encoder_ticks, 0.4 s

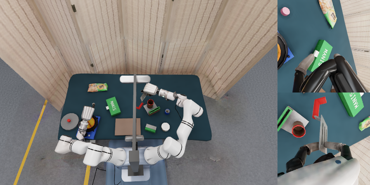R joints 67 -61 1 -69 -111 58 28, 480 -99 260, 20 31 -93, 34 87 36, 1, tips 15 98 108, 5 107 145, -8 78 94, -25 81 77, -43 76 77. L joints -20 -85 1 -67 91 103 36, 403 348 201, 67 -28 -68, 56 -42 72, 43, tips 22 91 124, 45 127 144, 34 76 79, 51 74 70, 61 80 51. Camera -149 -3 1396, 49 -3 -87, -5 -100 1
2809,1358,2054,1257,781,2712,2364,1,15,98,108,5,107,145,-8,78,94,-25,81,77,-43,76,77,1823,1080,2064,1282,3081,3223,2456,43,22,91,124,45,127,144,34,76,79,51,74,70,61,80,51

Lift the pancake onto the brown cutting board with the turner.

2814,1312,2082,1216,930,2605,2539,0,15,98,108,5,107,145,-8,78,94,-25,81,77,-43,76,77,1785,1083,2058,1211,3098,3223,2546,50,21,91,123,45,127,144,34,76,79,51,74,70,61,80,51
